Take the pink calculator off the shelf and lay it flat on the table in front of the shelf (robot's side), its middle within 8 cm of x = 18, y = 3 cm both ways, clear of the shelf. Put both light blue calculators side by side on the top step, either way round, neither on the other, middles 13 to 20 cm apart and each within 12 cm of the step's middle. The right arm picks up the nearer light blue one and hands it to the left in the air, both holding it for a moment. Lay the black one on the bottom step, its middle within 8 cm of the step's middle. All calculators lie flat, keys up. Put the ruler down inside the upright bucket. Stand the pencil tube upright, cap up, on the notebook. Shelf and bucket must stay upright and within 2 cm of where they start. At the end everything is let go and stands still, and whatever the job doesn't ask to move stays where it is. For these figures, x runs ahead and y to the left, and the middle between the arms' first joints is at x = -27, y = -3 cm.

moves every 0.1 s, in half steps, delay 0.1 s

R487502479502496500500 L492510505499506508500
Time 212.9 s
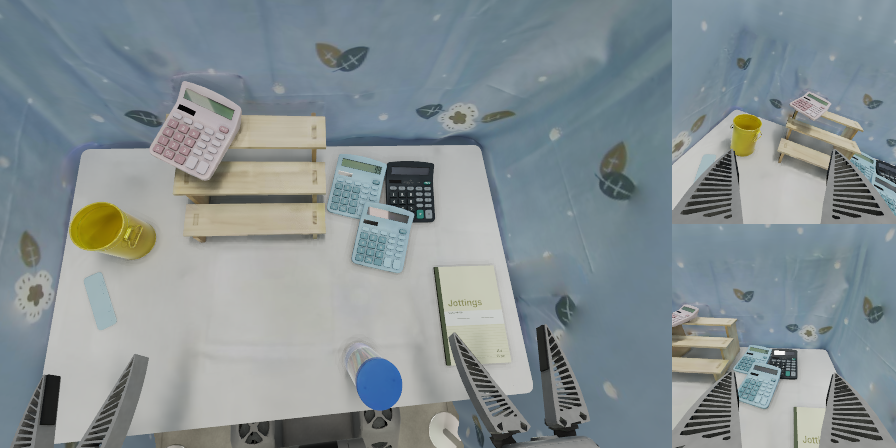C574 R564603237495538592600496507119e554547076 L432604229493539592594472520119e460550069

R475502458502494500500 L483518511497512516500
R464508439502490500500 L483524517496516522487e414528504
R461510433502488502500 L483524519496518524488e399524505
R463512435502490502500 L487522519496518522500
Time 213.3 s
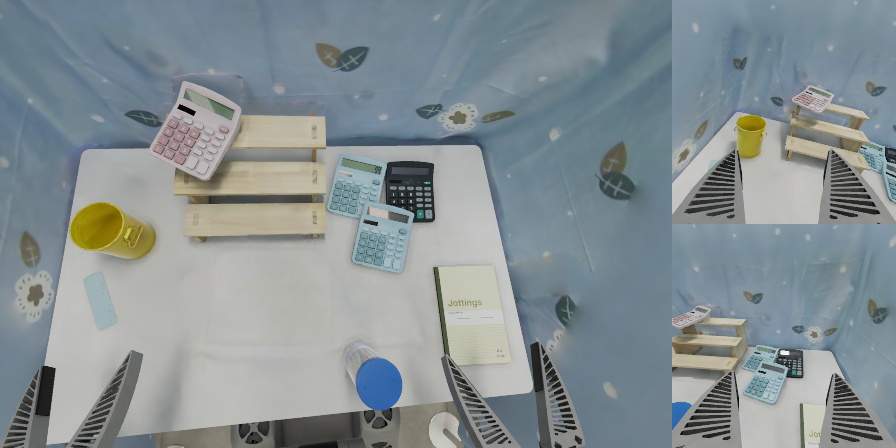C574 R559603230491535593599496511119e554537073 L427608230494541591598483514108e452553070

R458510439502490500500 L485522519496516522493
R452510440504488500500 L481526517496518524492
R452508444504488500500 L483524517496518522500
R447514452504486502494 L481522519496516522493
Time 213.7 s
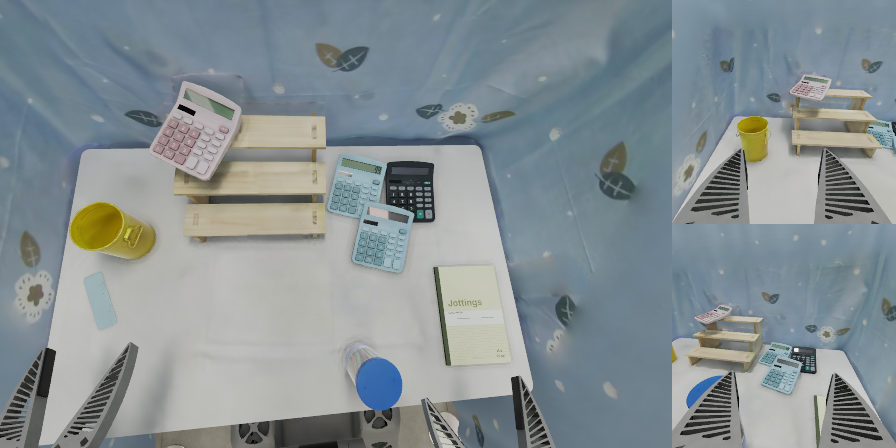C574 R550605217483532593598496519119e555526070 L423614233499543590600501501097e438557073

R439518456506484502494 L479524519496518524493
R443518462506486500500 L481524517496516522500e440506520
R447532480506486500500 L481522519496516522492
R450546494506488502500 L477524518496518526492
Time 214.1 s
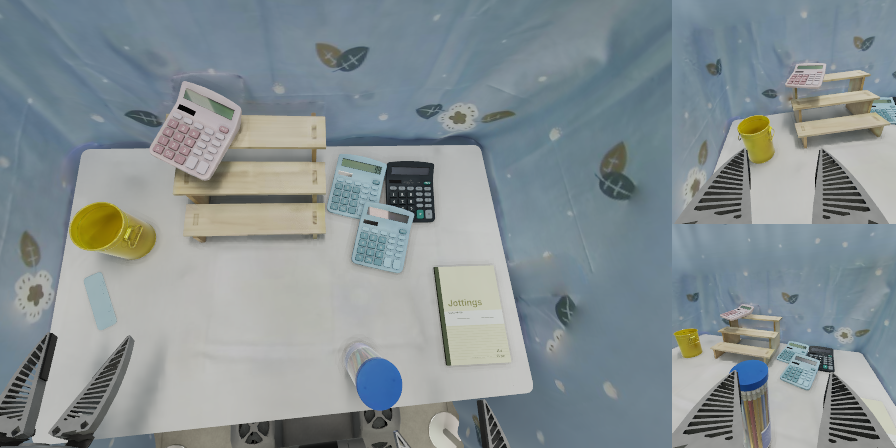C574 R540610209474529592596497528113e556527070 L418619236501546589598515491085e428559077

R452544501506488502500 L481522517496518524500
R454546503506488502500 L481520517496516522493
R454552505506488500500 L479522519496518524492
R455550507506490500500 L479522519496518522500
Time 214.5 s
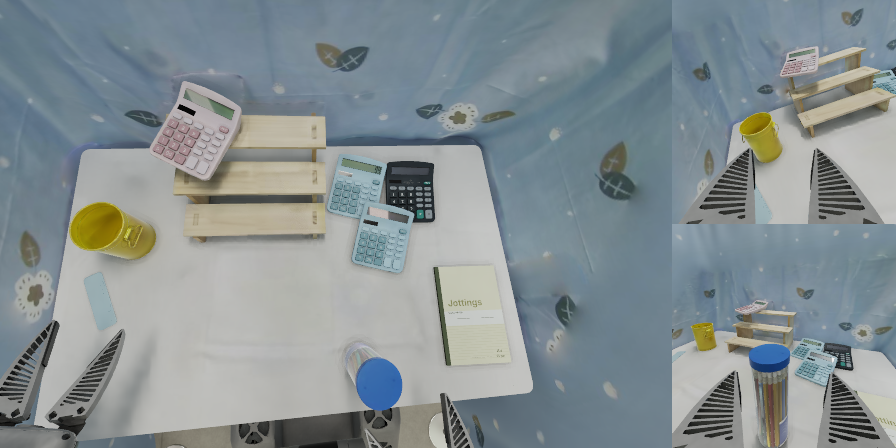C574 R531621209467527591594497535113e557537072 L413624239503549587593530479072e418559081

R473524506504494500500 L474526520496520526493
R488502505 L470532524496522532492
R494496502 L468534526496524534488
R494496502 L468534526494526534493
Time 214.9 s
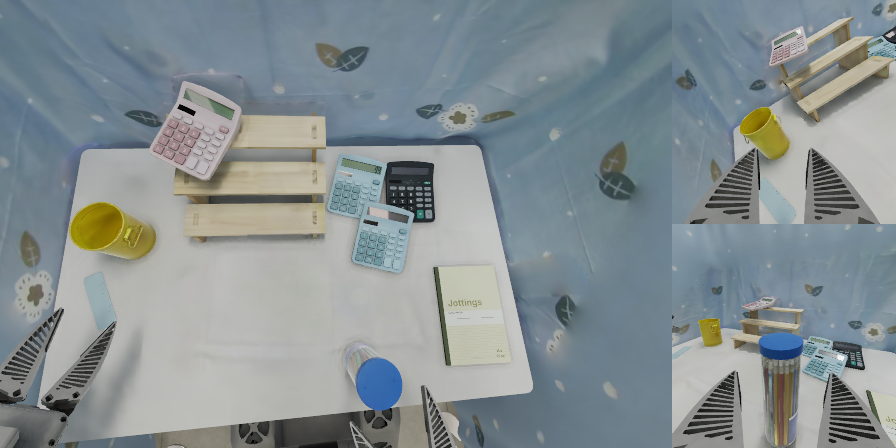C574 R528625210465525590593496537113e558543074 L407630242505553585583545468061e409559087

R494496502 L468536524494526534489
R494496502 L466534526495524536492
R494496502 L468536524494524534488
R494496502 L468536526494524534493
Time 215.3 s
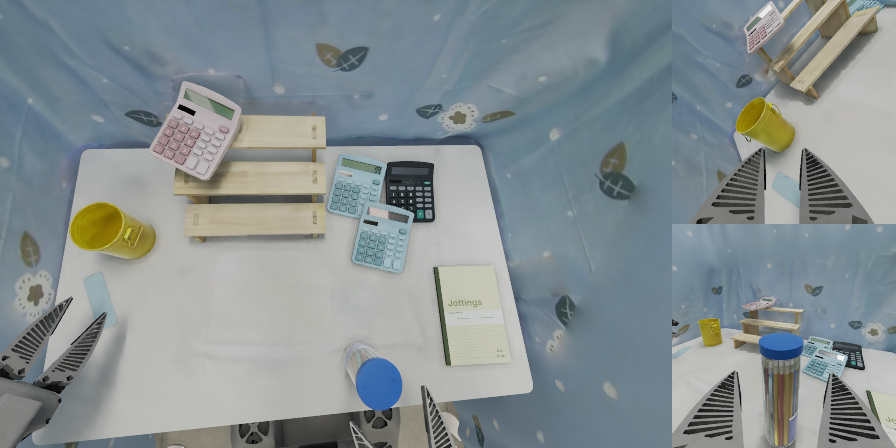C574 R528624210465525590593496537113e558543074 L400638246505558582564561453044e399557095

R496498502 L468536526494526534489
L468534526494526534492
L466534526494524534488
L466534526496524534493
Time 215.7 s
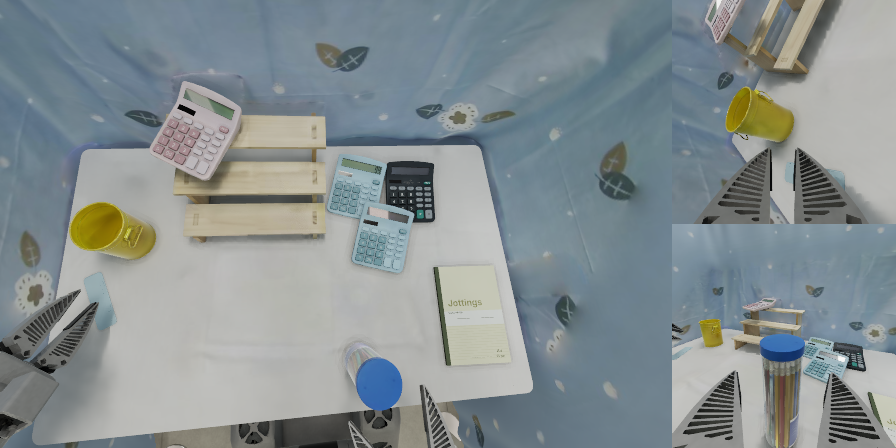C574 R528624210465525590593496537113e558543074 L392647251504564577537571440025e390554106

L479516519499516520500
L483514517497514518492
L479520517496514522492
L479518519496514522500
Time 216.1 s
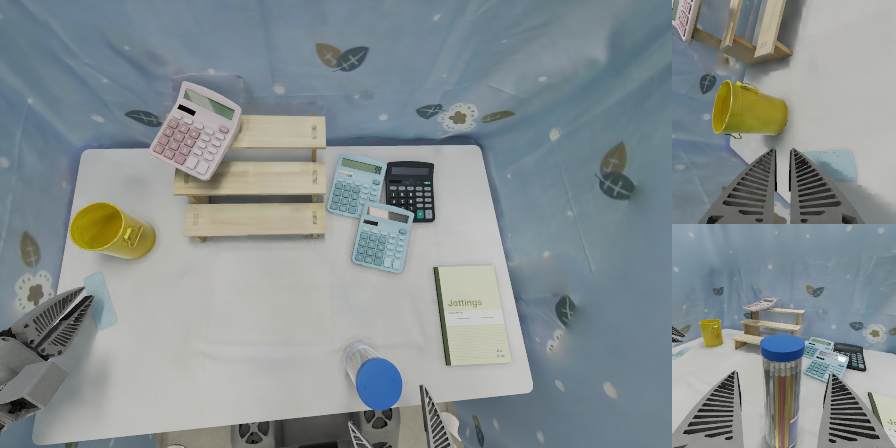C574 R528624210465525590593496537113e558543074 L388651253503566575522573435015e386552113

L487508513499510512500
L489504513499508510495
L489510509499508512495
L489508511499508512500
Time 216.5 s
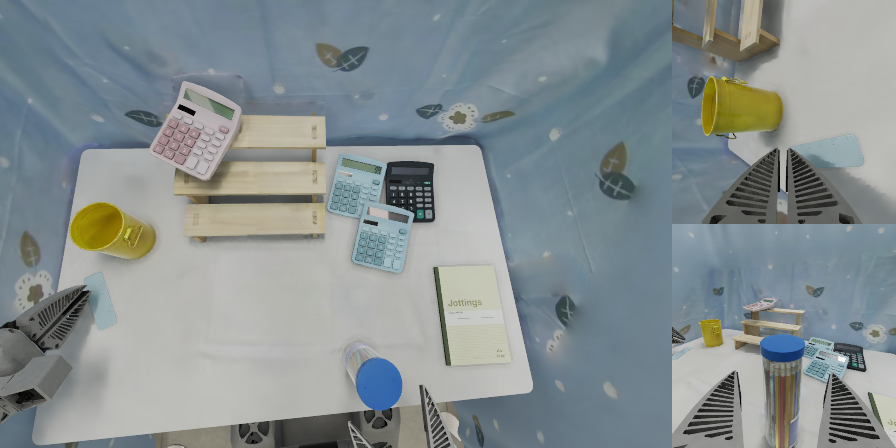C574 R527624210465525590593496537113e558543074 L385654255501567574511573433006e384551117

L491506509499508510500
L493502510499506508500
L493504508499506508500
L493504508499506508500
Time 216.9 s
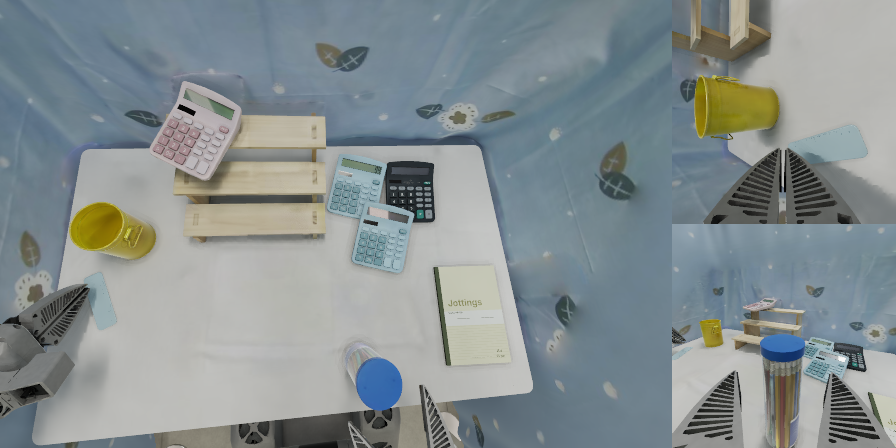C574 R527624210465525590593496537113e558543074 L384655256500568573503573432004e383550120

L493504508500506506500
L495502508500504506500
L498500506
L500498504
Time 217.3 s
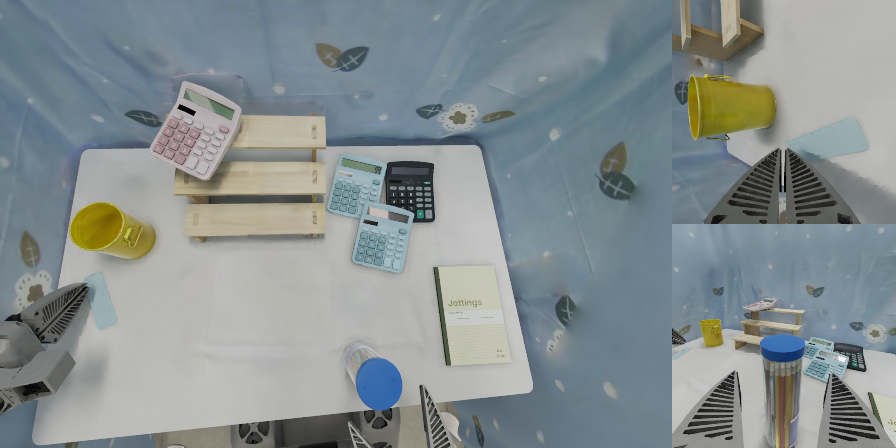C574 R527624210465525590593496537113e558543074 L383657257500569573499573431004e382550122

hold
hold
R490512521 L500512502
R479526543 L500524502
R480530551500502500495 L496528506
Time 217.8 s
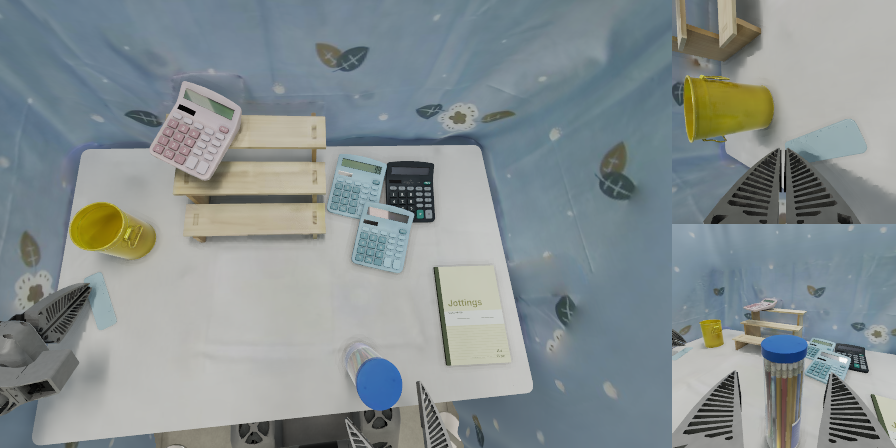C574 R526625212464525590593496538113e557546075 L383659257499569573499573431004e382551123

R484526549500502500495 L497526508
R489524547500502500490 L498518506
R489524545500502500490 L500510504
R494516528498502500490 L502510502
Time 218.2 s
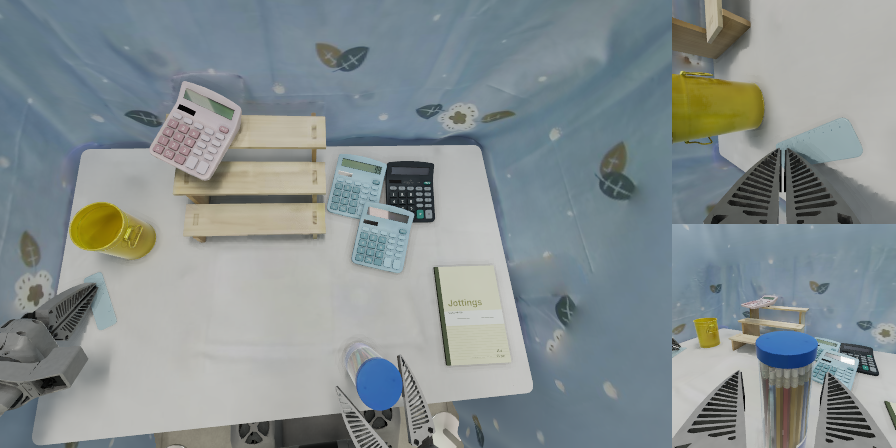C574 R521631222464524590593496538098e555555079 L382663257499569573498573431004e383553125

R501508512498502500490 L502512500
R504504502498502500490 L500512500
R504502502500500500490 L502516498
R504502500500500500490 L502514494
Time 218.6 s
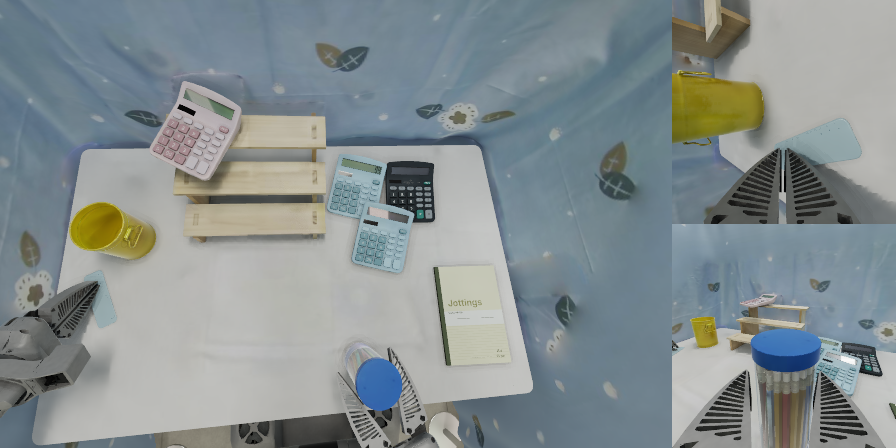C574 R521631224464524590593496538081e554557080 L382664259499568574498574433004e383554126

R504502500500502500490 L503514490
R506478500500502500490 L505514480498498498500
R506452502498502500490 L508514471498494498500
R504438500498502500490 L509514465496492498500
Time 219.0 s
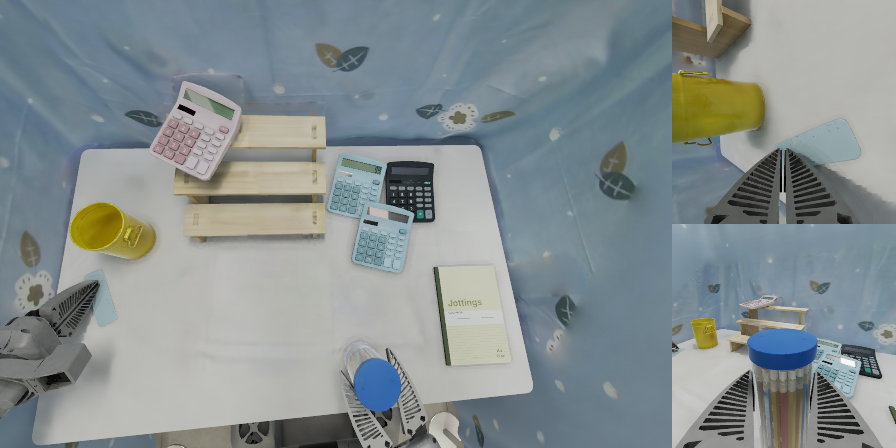C574 R521627224465524590593496537076e554555079 L383664258498567574499574433004e383555125

R502440496498500500495 L509514463496492498500
R504468494498500500495 L511514461496490500500
R504492496498500500495 L511514457496490500500
R502502496498500500505 L514514449496488498500
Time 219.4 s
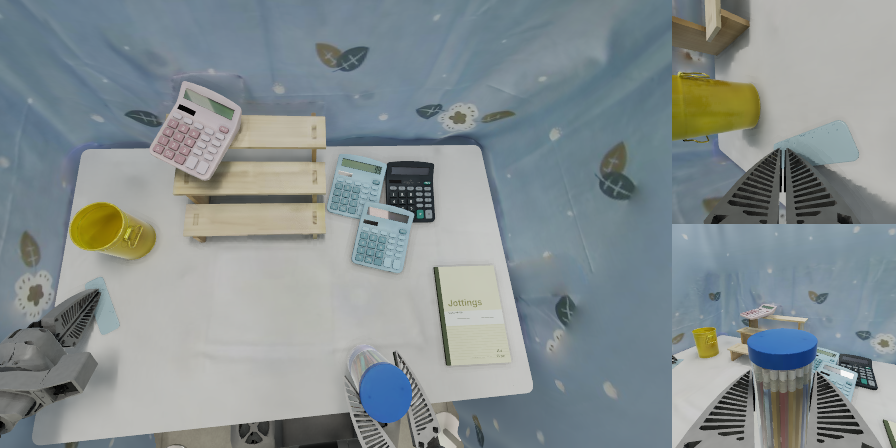C574 R521619224464525590593496538076e554549077 L384664253494567574502574433004e385555119

L514514443496484498500
R504502498 L516514441496484498500
R504502498 L516514439496484498500
R504502498 L516514439498484498500
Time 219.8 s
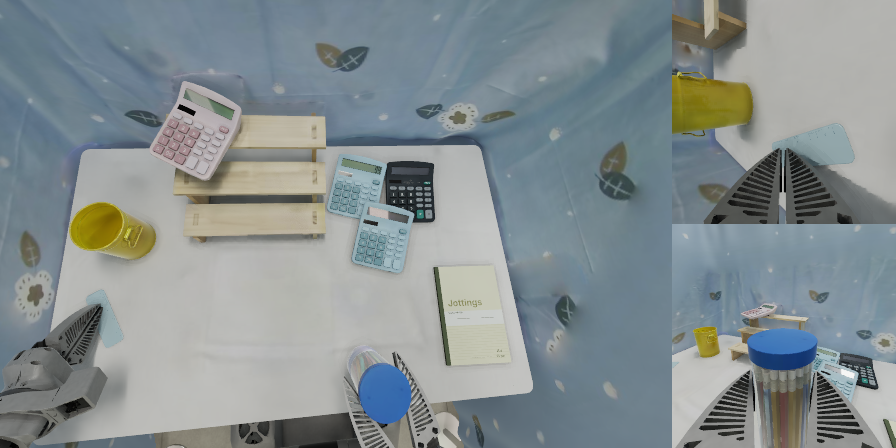C574 R521619224464525590593496538076e554549077 L386664245488567573508574433004e388556113

R504502498 L516514439498484498500
R504502498 L516514441496484498500
L516514441496484498500
L518514441496482498500
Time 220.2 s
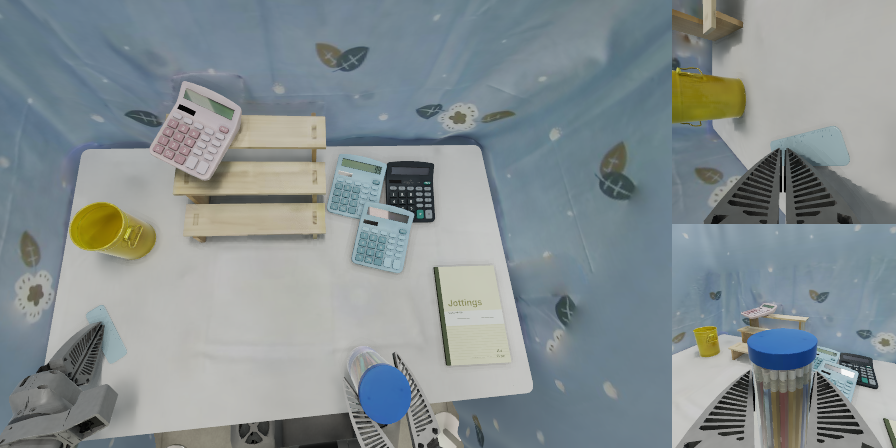C574 R521619224464525590593496538076e554549076 L389664236480567572515574435004e392558106

L518514439496482498500
L516514439496484498500
L516514439496484496500
L516514441498482496500
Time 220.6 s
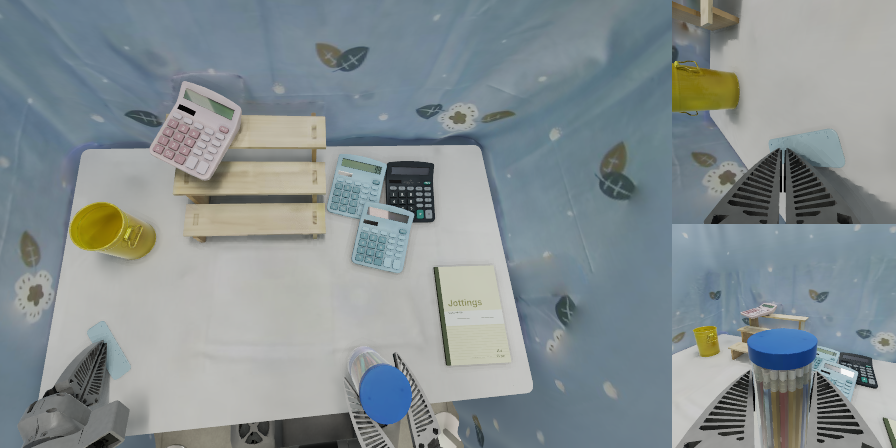C574 R521619223464525590593496538076e554549076 L392664227473567569521574436003e397560100

L516514441498482498500
L516514439496484498500
L516514439496484496500
L516514439496482496500
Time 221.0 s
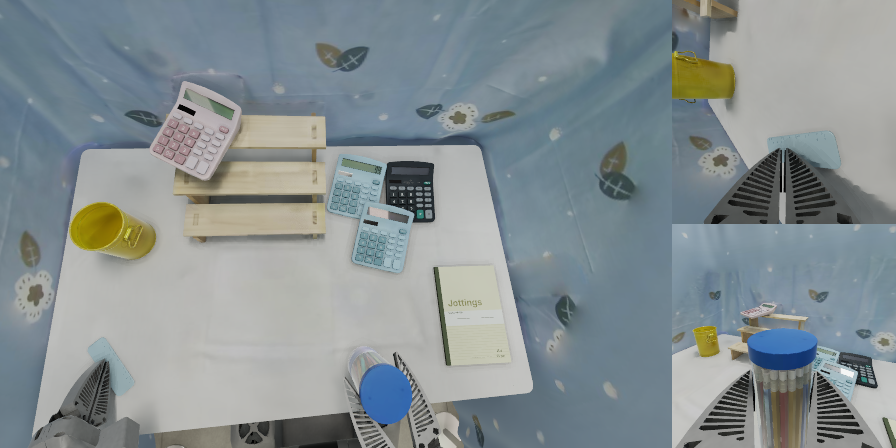C574 R521619223464525590593496538076e554549076 L394664218466566567528575439003e403562095

L516514439496482498500
L516514439496482498500
L516514439496482496505
L511514457496488496505
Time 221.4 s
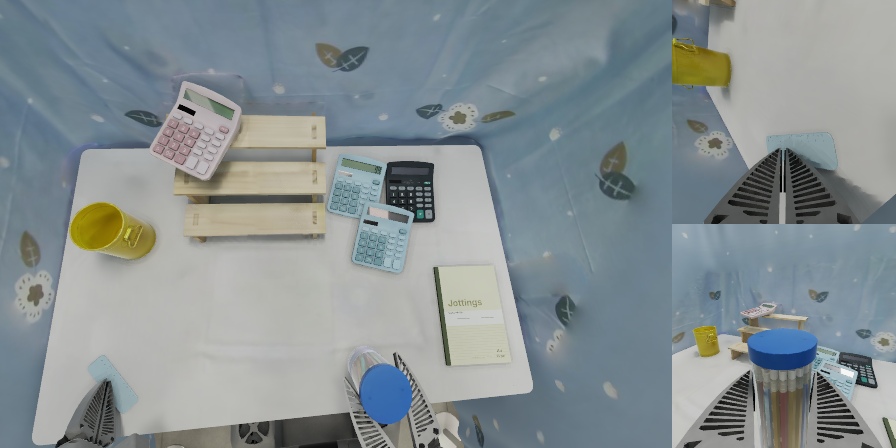C574 R521619223464525590593496538076e554549076 L397664209459566563534575443003e409563091

L511514461496490498500
L513514457496490498500
L513514457496490496500
L510514469496492496500
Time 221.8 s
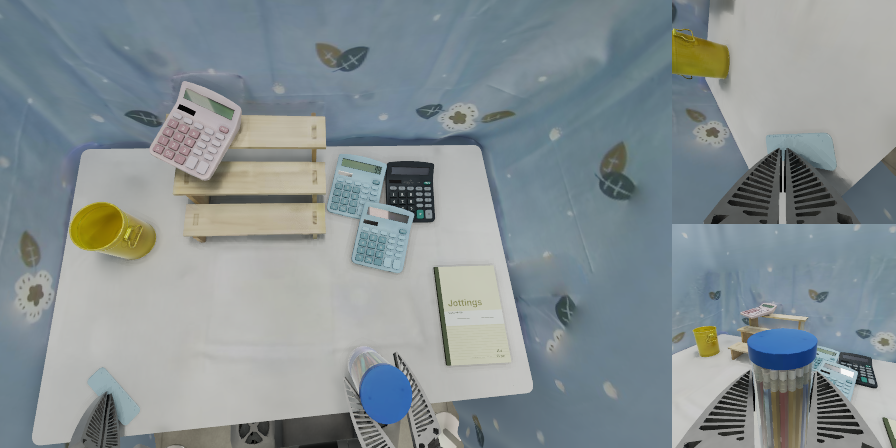C574 R521619224464525590593496538076e554549076 L398664204456566560537575445004e413564088

L510514471496492496500
L510514471496492498500
L510514471496494498500
L508514474496494496500
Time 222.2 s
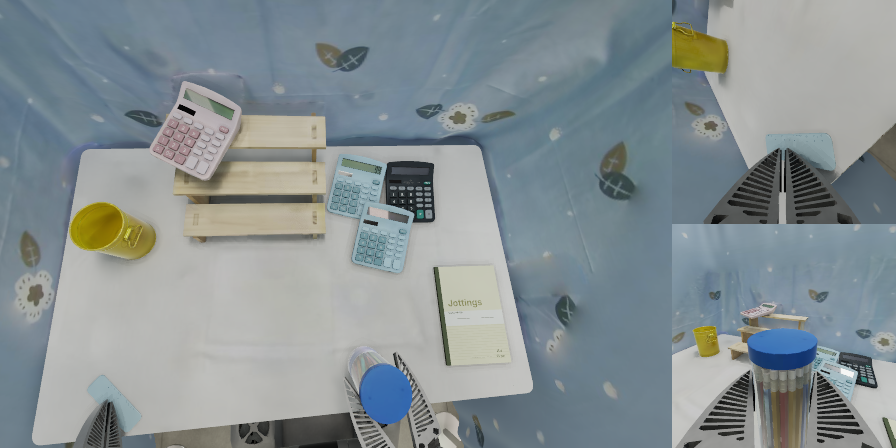C574 R521619224464525590593496538076e554549076 L399664200453566558540575447004e416565086

L508514474496494496500
L510514473496494496500
L510514473496496498500
L510514475496496498500
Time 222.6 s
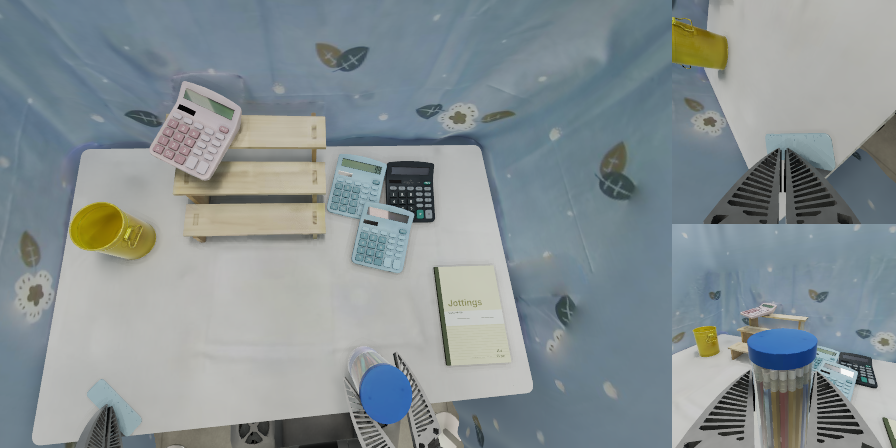C574 R521619224464525590593496538076e554549076 L400664198452567557541575447004e417565086

L507514480496496496500
L505514484
L505514484
L505514484
L505514484
L505514486
L505514486
L505514486
L505514486
L505514486
L505514486
L505514486
L505514486
R527502510500508500500 L506514472
R555502518500514500500 L507514458
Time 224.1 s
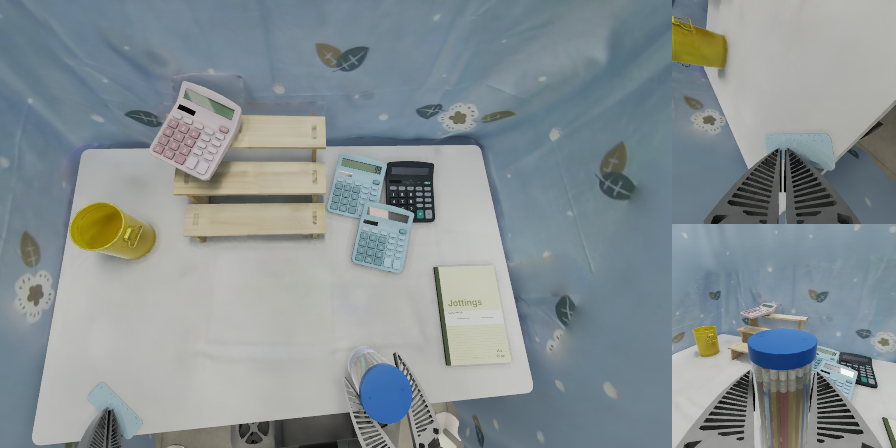C574 R523619224466525591593496536076e554549077 L400664197452567557541575448004e418564084

R571504523500518500500 L509514455
R571504523500518500500 L509514459
R570504525502518500500 L507514462
R547502517502512500500 L506514470
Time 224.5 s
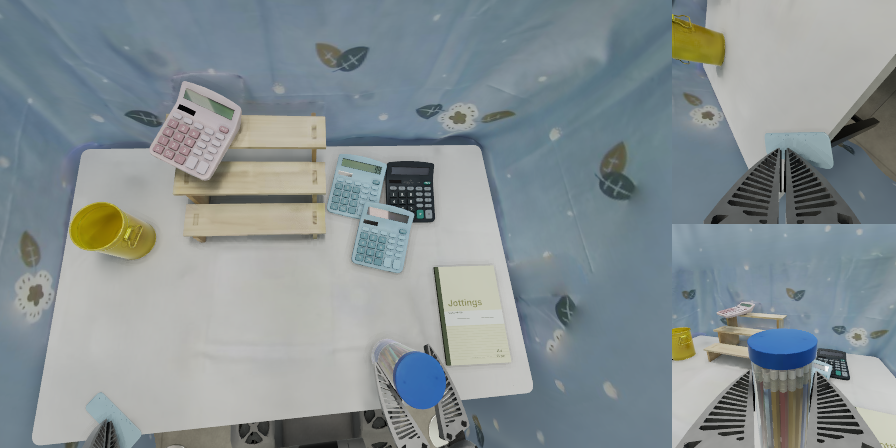C574 R536620228476525594596496526076e552550077 L400664192452567557541575448004e419561082

R547500519502512500500 L506514478
R560498524502516500500 L505514484
R572502527500518500500 L505514484
R547502517500512502500 L505514484
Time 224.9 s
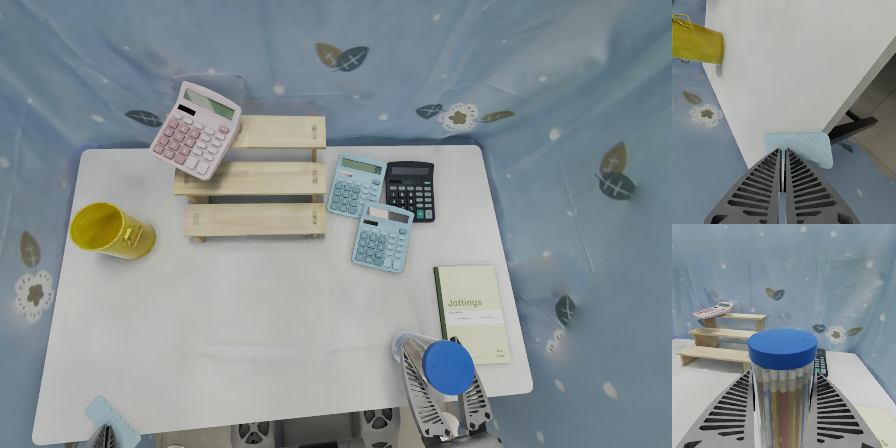C574 R547621231485525596599496516076e551552078 L400664191452567557541574448004e419559080

R547498519502512500500 L507498484
R563500523502516500500e509518509 L507484484498500498500
R572504525500518500500e511522511 L505472486
R543502519500510500500 L500478494
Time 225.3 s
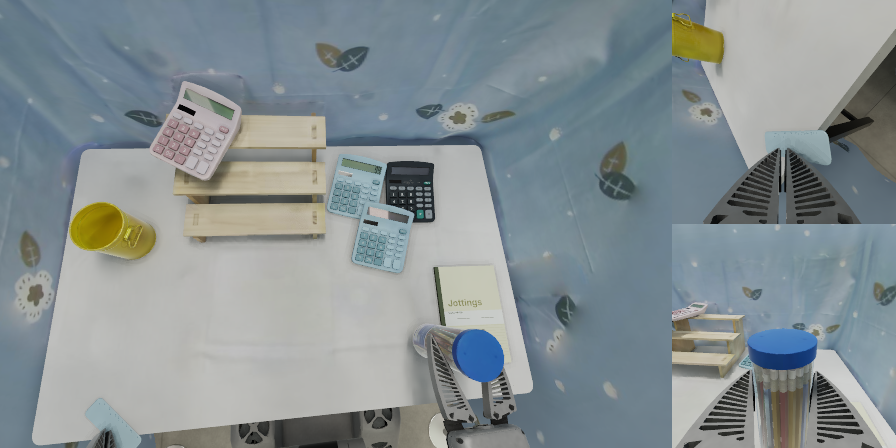C574 R559622234495525597600497506076e551555080 L401662189453568556543573447005e419557079

R545498519502512500500 L505486488504510502508
R561500522502516500500 L509490481510518503508
R572502525500518500500e505526514 L516498469510520503505
R547502519500512500500e513520509 L512502475504514502500
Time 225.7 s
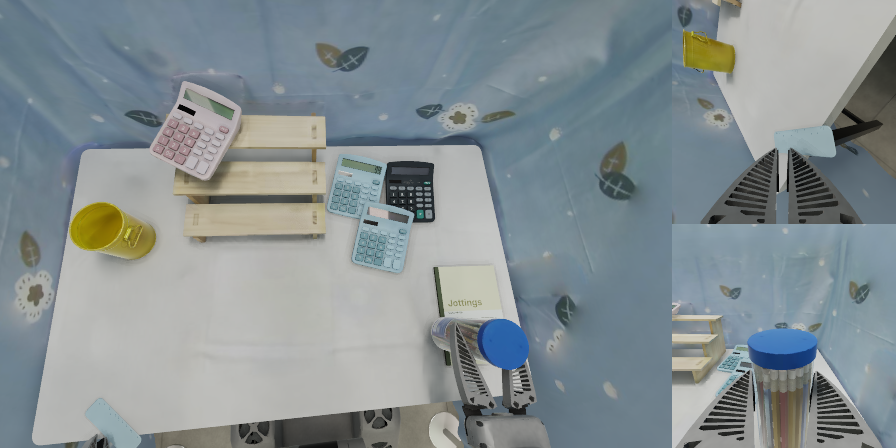C574 R572623238506526596600497494076e551559082 L403658187457562565536578449012e417549076

R543498521502510500500 L512500477504514500509
R558500524502514500500 L512494479510518503508
R572502525502518500500 L516498471510520503500
R547500519502512500500 L512502477504514500500
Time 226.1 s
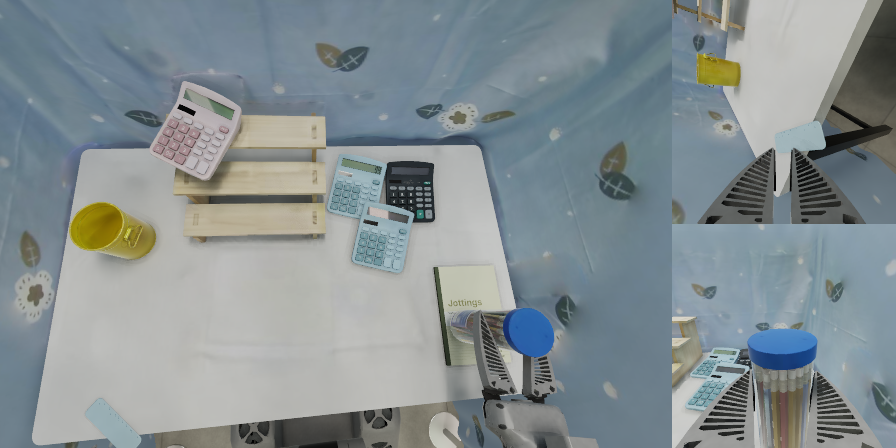C574 R584623242515525596599497485076e552563085 L405656184463557573528582450020e414542074

R545508519500512500500e509524517 L512500477506516502509
R559516520500516500500e512532523 L514492475512522505509
R555514522500514500500 L514496471510520503505
R527526516502506500500 L516496467510524503508
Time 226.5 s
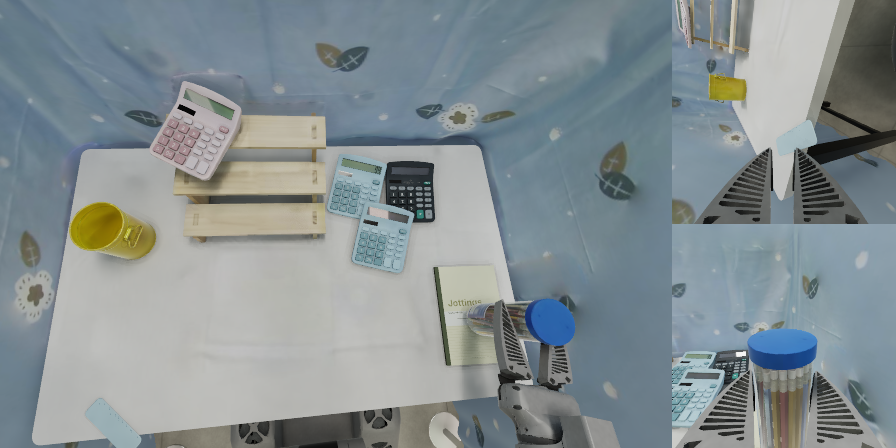C574 R593625244523525594597496477076e553567088 L407655181470552580521586452028e411538075

R507538509 L519492465514528505508
R502524504 L518502467516532505509
R498504506 L516512477518534505506
R498504504 L509530493518534507500
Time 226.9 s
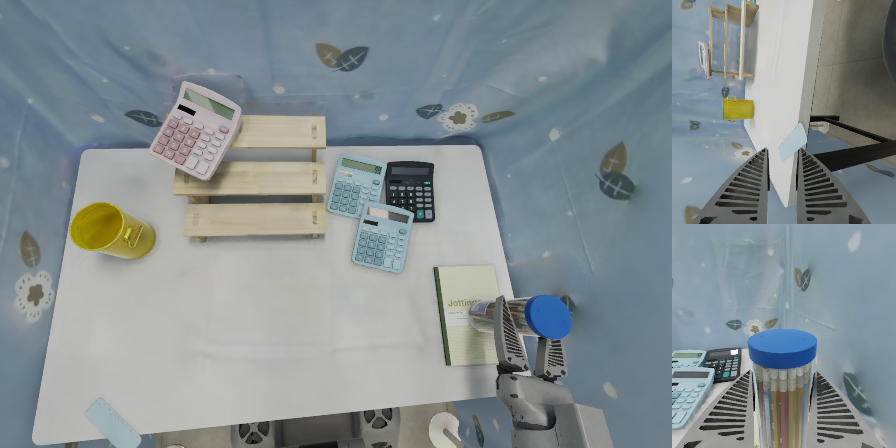C574 R595630246525524594597497475076e553571091 L411654174488540591507592460039e406539079

R498504502 L504546500518534505500
R498504502e512500499 L501544520516526505500e497576538
R498504502e512500499 L498538534514520505500e506568532
R496504502 L499522538508508501500
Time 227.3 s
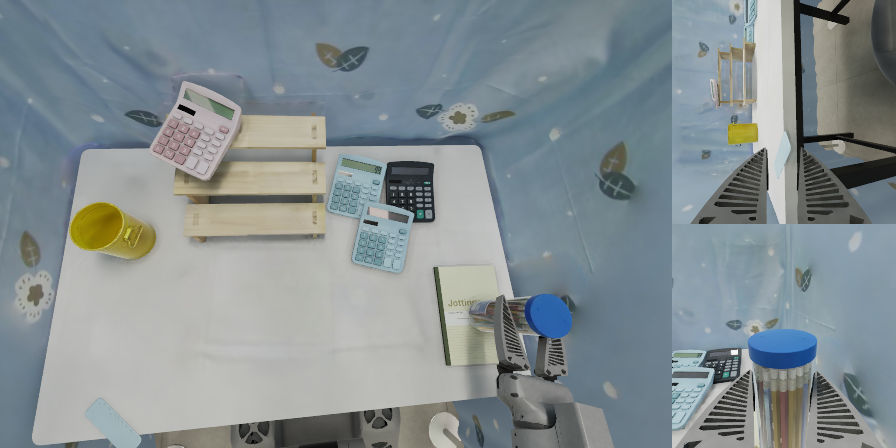C574 R596630246525524594597497476076e554571091 L412662175504532595497595468040e403549086

R494504500 L501514540
R494504500 L505512536500500500495
R494504500 L505510536500500500495e514516499
R494504500 L502506522e514512495
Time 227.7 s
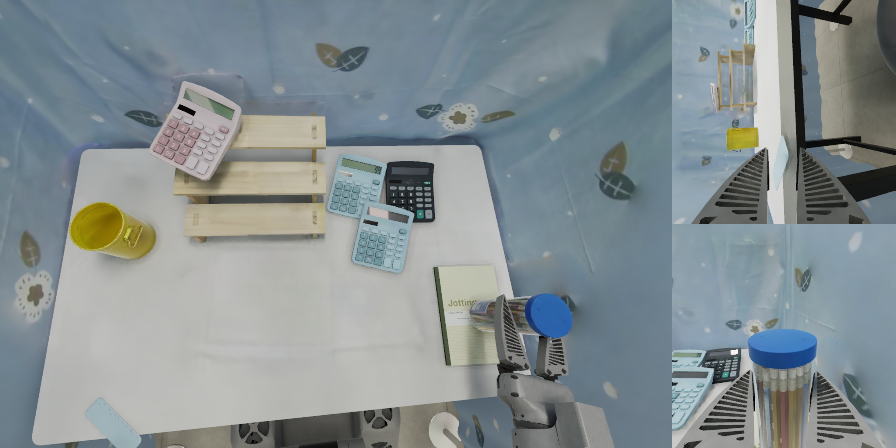C574 R596630246525524594597496475076e554571091 L412665183506530595495595470034e403555089

R494504500 L501502508
R496504500 L502502500500498498495
R496504500 L500502500500498498495
R496504500 L500502500500498500490
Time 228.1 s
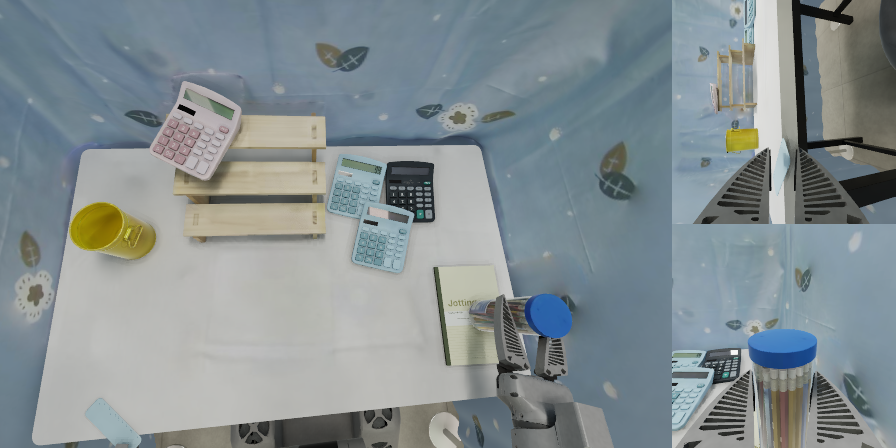C574 R595630246525524594597497475076e554571091 L412665184506530595496596471030e405556088

R496504500 L500502500500498500490
R496504500 L500500500500500500490
R496504500 L500500500500500500491
R498504500 L500502500500500500492
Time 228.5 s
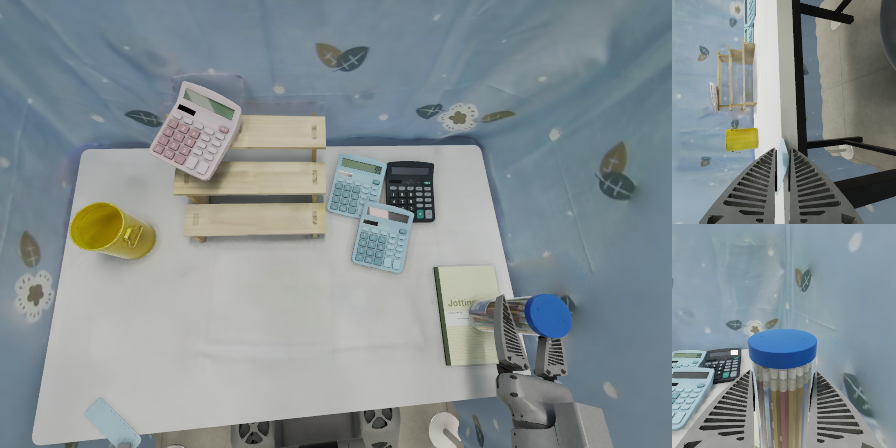C574 R595630246525524594597497475076e554571091 L412665184506529595497596471013e405556088

L500502500500500500495
L500500500500500500495
L500500498500500500495
L500502498500500500495
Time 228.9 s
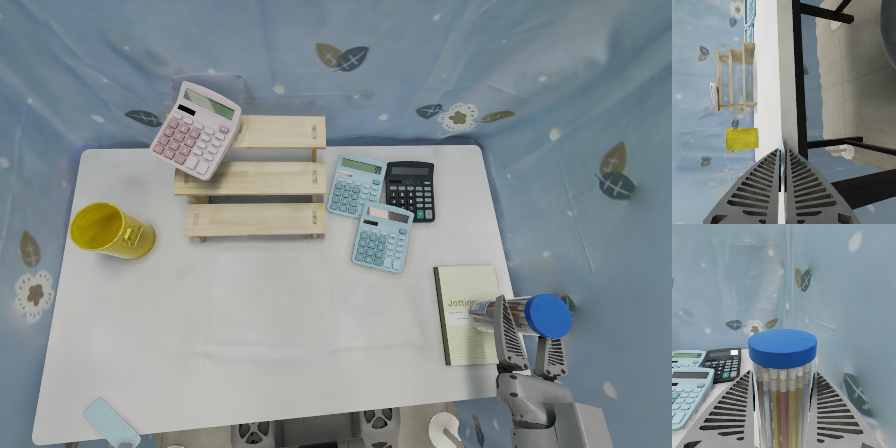C574 R595630246525524594597497475076e554571091 L412665184506529595496596471006e405556088

L500502498500500500505
hold
hold
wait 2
L502484498
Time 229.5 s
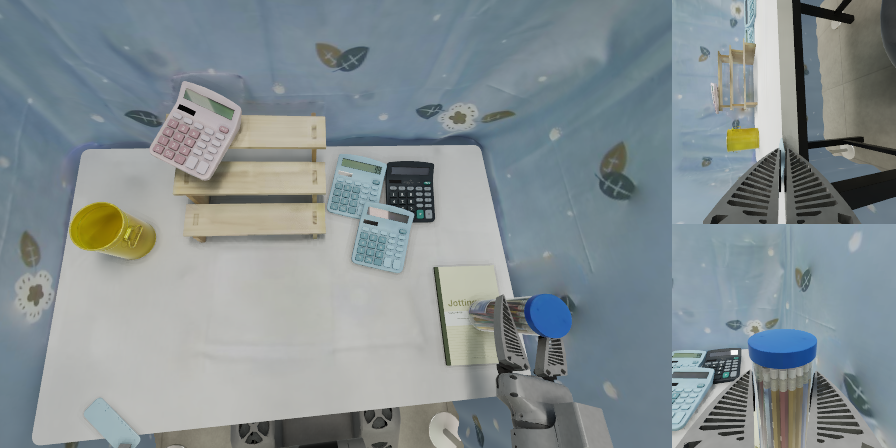C574 R595630246525524594597497475076e554571091 L412665184506529596496596471005e405555088

L502470498
L500466496
L496480496498498500505
L496484498e507484482
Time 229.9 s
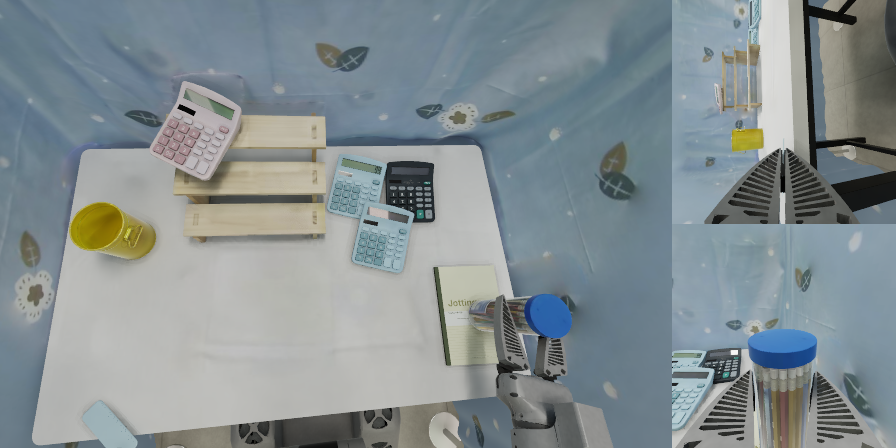C574 R595630246525524594597497475076e554571091 L413660184506529595497596471002e405552086

L494480502e509484483
L502482498
L502484496
L502486498
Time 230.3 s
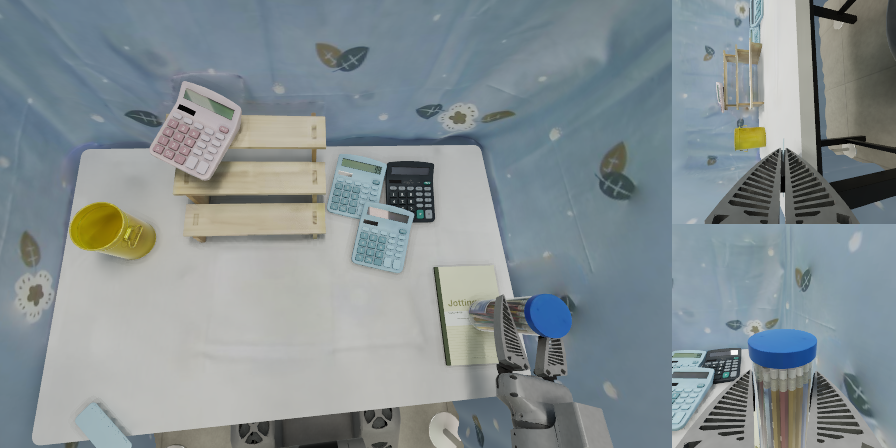C574 R595630246525524594597497475076e554571091 L412657184505530595497596471002e405549083

L500488498
L498488500
L498486500e515492485
L496488500e517494483
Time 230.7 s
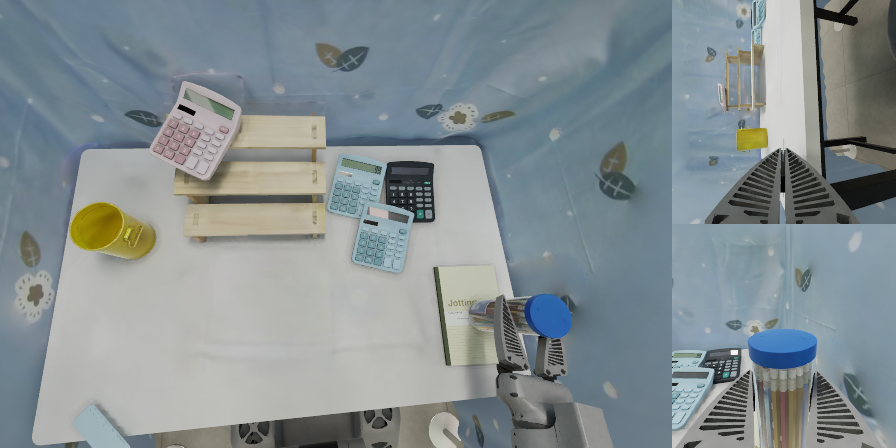C574 R595630246525524594597497475076e554571091 L412655184506530595496595471002e406547082

L502494498
hold
hold
hold
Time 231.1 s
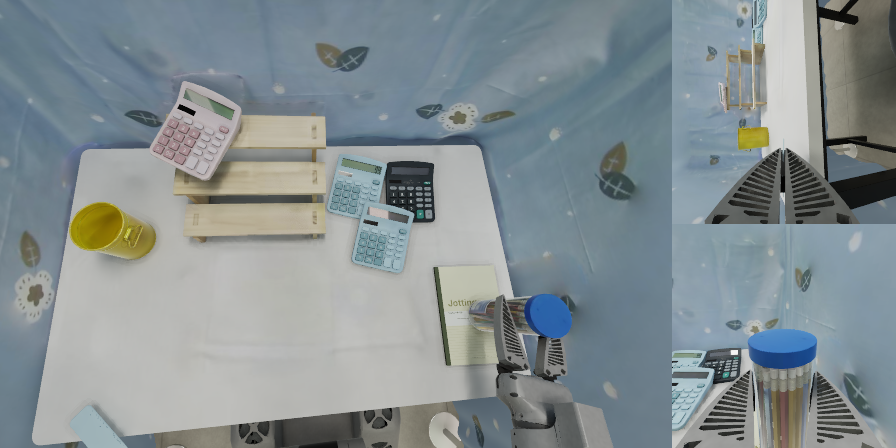C574 R595630246525524594597497475076e554571091 L412654184505530595497596471002e407546080

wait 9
R498502500498500500520 L496490522501496492490
R498502500498500500520 L495478544501490484499
R500500500500500500513 L492468560502486478499
L491464564502486476499
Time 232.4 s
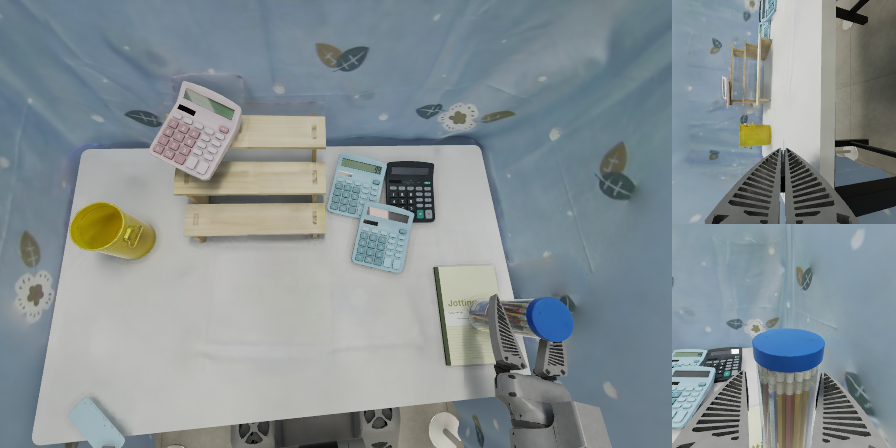C574 R595630246524525594597497476095e554571091 L411651191503529596507595471002e407546080

L494466562504486476499
R497492486 L494466562504486476499
R492488469 L491462566502486476499
R491488461 L491462564502486478499
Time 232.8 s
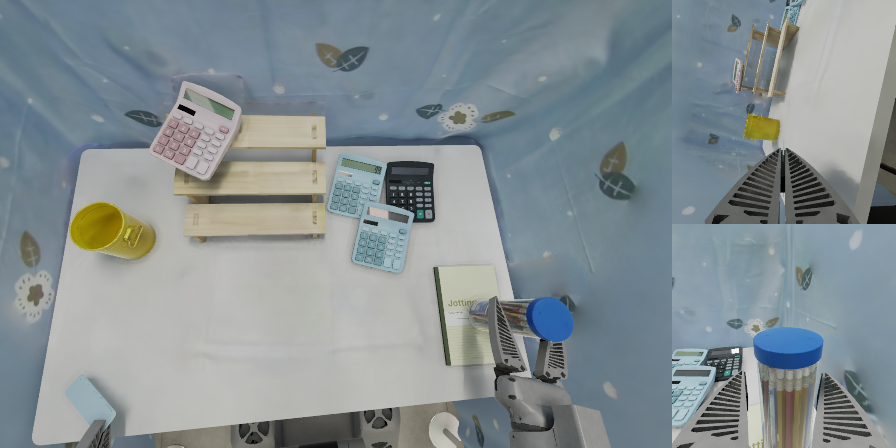C574 R594630244524525594597497476095e554569089 L410645202499528596523593473002e407546080

R490484449 L494462562504486478499
R484480437 L489460563504484476499
R484480437 L490460561504486478499
R460466449492500499500e497426458 L489454569502484476499
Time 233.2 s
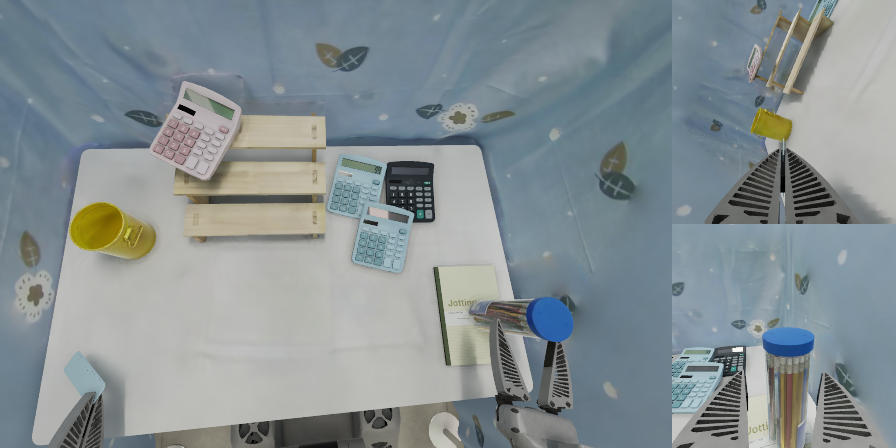C574 R592627234525524594597497475095e552560083 L409638214494528596540588476002e409547079

R433448459488500501500e495410454 L484448579502480470499
R431452479486498501507 L487448575504480472499
R440466496484498501507 L489456563504484476499
R444468504486500503500 L490460557502484478499
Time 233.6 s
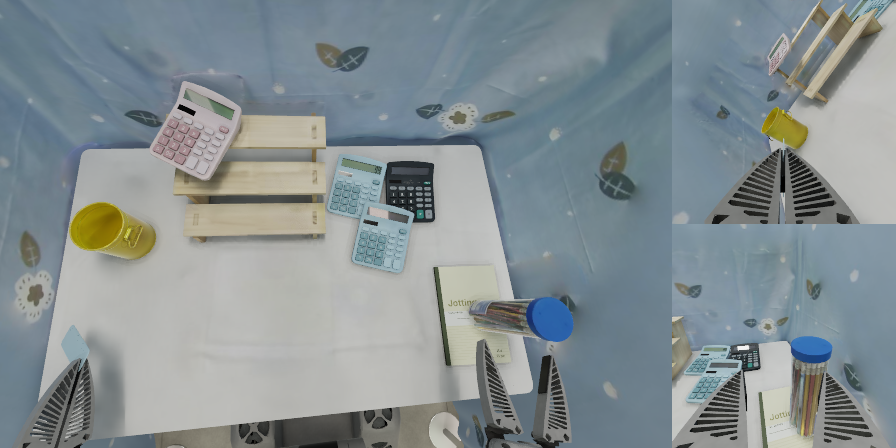C574 R578618228523532592597497477099e550547076 L407630227488529595558579483002e411550080

R445478516488502503500 L488462557502484478499
R448490530488502501500 L488462555504484476499
R449490540488500501500e493544520 L490462555504486476499
R454498551490500501507e494566532 L490462555504486478499
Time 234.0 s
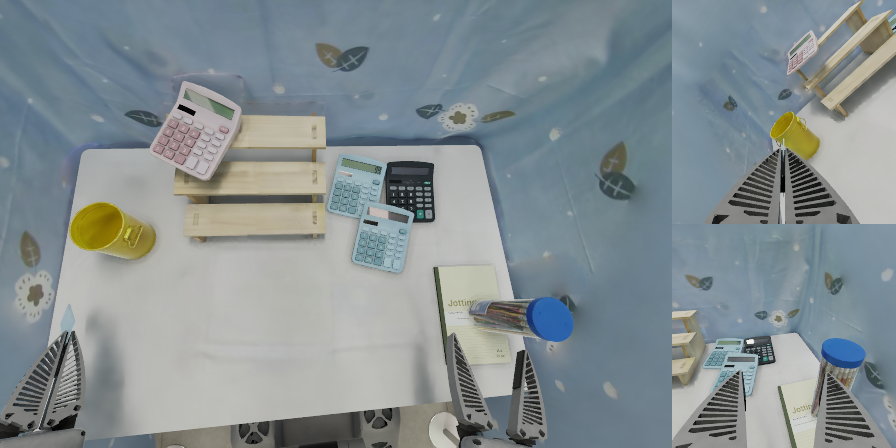C574 R564616233522543588597497477101e546548078 L405622239483531593573568491002e414557082

R458506559492500499507 L490464553502486478499e523550522
R459510563494500500500 L492466554502486476499e524554526
R481502541 L493476536503490484499
R499496518e515530515 L497488516502496494499e503514510
